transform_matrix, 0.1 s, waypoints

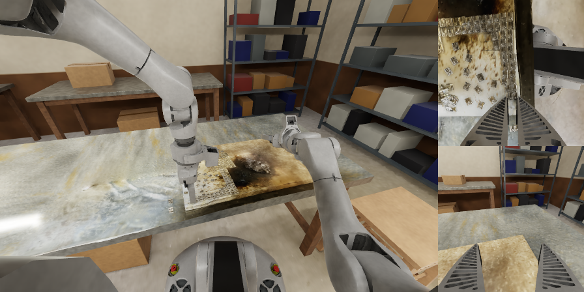R 519 -248 112, 91 -2 -42, -1 -100 2, 119. L 195 122 42, 0 0 -100, -98 -22 0, 17. Base. Camera -235 24 547, 84 0 -55, 0 -100 0
right matrix: 0.425 -0.014 0.905 0.519 0.009 -1.000 -0.020 -0.248 0.905 0.017 -0.425 0.112; gripper: 0.119
left matrix: 0.216 -0.976 -0.001 0.195 -0.976 -0.216 0.003 0.122 -0.003 0.000 -1.000 0.042; gripper: 0.017
base: 0.000 0.000 0.000

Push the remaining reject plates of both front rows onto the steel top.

left matrix: 0.218 -0.976 -0.004 0.193 -0.976 -0.217 -0.004 0.122 0.003 0.005 -1.000 0.044; gripper: 0.030
base: 0.000 0.000 0.001
